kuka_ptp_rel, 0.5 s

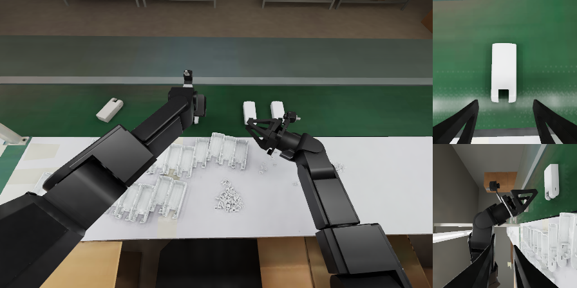R joints -5 9 6 -83 -99 3 54, 544 -77 162, 50 86 0, 0 0 -100, 24. L joints 35 -10 -46 66 34 35 -56, 673 111 74, 50 -1 -87, -1 -100 1, 65. Torso joints 0. Base. Camera 217 28 609, 51 -1 -86, 1 -100 2

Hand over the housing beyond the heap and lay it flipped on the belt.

R: GRIP(25.8)
L: PTP_REL {A1 -0.14, A2 -0.51, A3 -0.28, A4 1.40, A5 -0.23, A6 0.47, A7 -0.74}
L: GRIP(65.6)
